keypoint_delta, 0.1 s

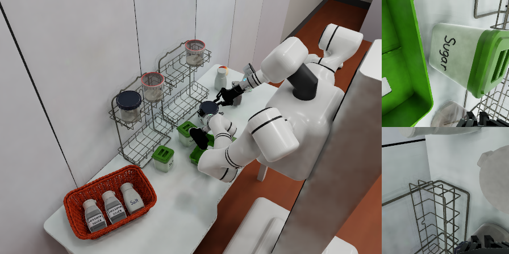R 126 1026 1119, -79 61 -5, 58 71 -41, 13. L 54 1027 1024, -21 61 76, -57 -71 41, 13. Camera 1102, 0 73 68, 100 -1 0

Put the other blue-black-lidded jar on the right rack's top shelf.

R493497488497497501502504497 L513495511498497502503503499
